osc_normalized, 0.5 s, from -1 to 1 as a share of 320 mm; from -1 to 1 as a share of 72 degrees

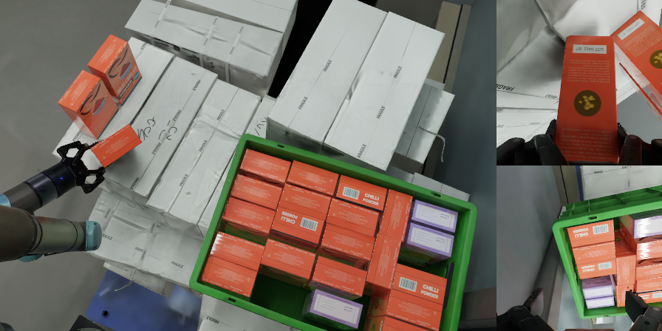R 373 -375 430, 47 -1 -88, 2 100 1, 88. L 466 550 119, 87 -16 -46, 40 78 48, 61. Camera 244 -30 1271, 31 17 -93, 47 -88 0

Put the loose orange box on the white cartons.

[0.000, 0.000, 0.000, 0.000, 0.000, 0.000, -1.00, 0.016, 0.100, 0.003, -0.330, 0.073, 0.158, 0.31]
